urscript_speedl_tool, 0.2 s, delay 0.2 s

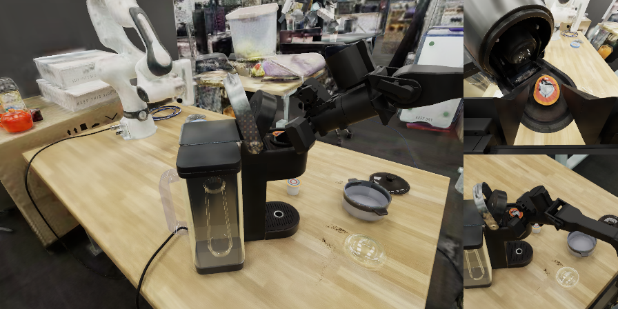R 115 251 516, -67 54 50, 60 0 80, 54. Camera 536, -2 50 86, 100 5 0

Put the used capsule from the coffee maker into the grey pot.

speedl(in_tool([0.002, 0.000, 0.000, 0.00, 0.00, 0.00]), a=5)
rq_move(99)
